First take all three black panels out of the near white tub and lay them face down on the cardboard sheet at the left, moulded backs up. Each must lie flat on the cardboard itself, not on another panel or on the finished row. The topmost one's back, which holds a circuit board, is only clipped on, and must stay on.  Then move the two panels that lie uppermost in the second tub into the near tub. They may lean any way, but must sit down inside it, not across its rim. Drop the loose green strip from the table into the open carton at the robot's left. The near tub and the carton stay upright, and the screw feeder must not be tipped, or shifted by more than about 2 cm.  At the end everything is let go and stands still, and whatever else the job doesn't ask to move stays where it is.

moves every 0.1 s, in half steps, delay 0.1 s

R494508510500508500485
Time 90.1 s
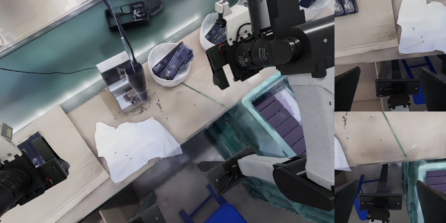C573 R542614314477588541587500549087 L428617247481590539587497550087

R489516519501514503485
R472538546500536504491
R458558563500554504500
R446578582499572506500
R447588589498586508500
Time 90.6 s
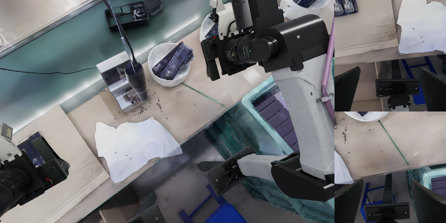C573 R536621322481587546593501536073 L428617247481590539587497550087

R446588594499596509500
R445588596501600510500
R445584600506600510500
R442574610512602512500
R442556610517596510500
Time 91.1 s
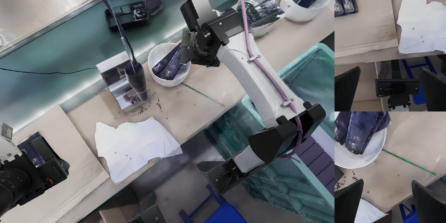C573 R524645342508590544598502478073 L428617247481590539587497550087

R446548603519592511500
R460530579518572509500
R471516560518556509500
R482496538518536506500
R490486524514522504500
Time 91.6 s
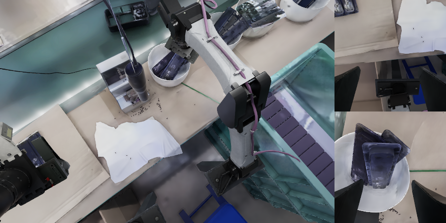C573 R517655355522588541582506443073 L428617247481590539587497550087

R494484515511512502500
R493488512509508501500
R494492510507504500500
R494494510507504500500
R495494509505502499500
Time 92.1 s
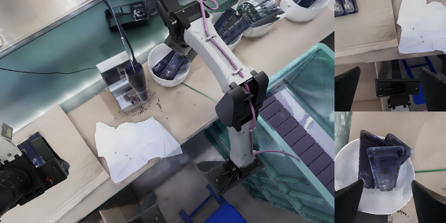C573 R516653356524587543578509438073 L428617247481590539587497550087

R496496507
R498498503
hold
hold
hold
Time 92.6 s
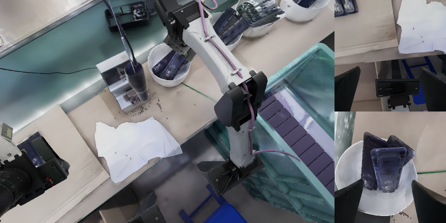C573 R516653357525586544577510438073 L428617247481590539587497550087

R497514501
R496528502
R496548500500502500500
R500564493
R502556489
R502544492
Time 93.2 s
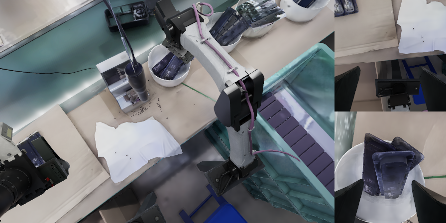C573 R514660359524586545577512437073 L428617247481590539587497550087

R504534493
R505530491
R505526491
R505522491
R505520491
